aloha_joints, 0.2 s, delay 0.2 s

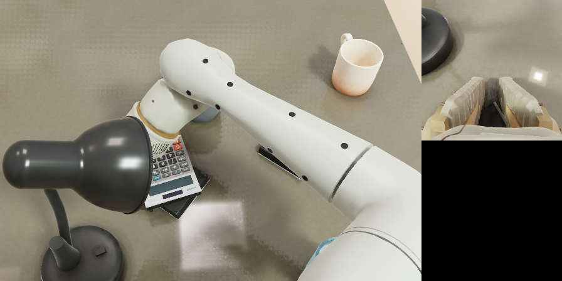R joints 18 30 23 65 31 75 -76, 563 180 18, -25 67 -70, 94 35 0, 18. Camera 159 32 671, 59 -6 -81, -10 -100 0
[0.322, 0.530, 0.398, 1.126, 0.539, 1.304, -1.329, 0.11]

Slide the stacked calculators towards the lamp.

[0.310, 0.529, 0.395, 1.128, 0.538, 1.313, -1.338, 0.11]
